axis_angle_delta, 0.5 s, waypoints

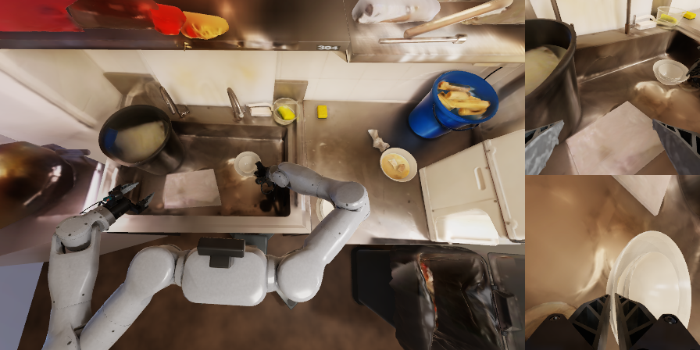R 422 -37 99, 24 58 -77, 64 50 58, 2. L 254 393 332, 74 -33 -58, -41 -91 0, 83. Camera 89 -96 1140, 30 2 -95, 6 -100 0

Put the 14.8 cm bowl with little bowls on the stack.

right position: 0.4 -0.5 11.8; rotation: 0.60 0.00 -0.80 1.3; gripper: 0.0
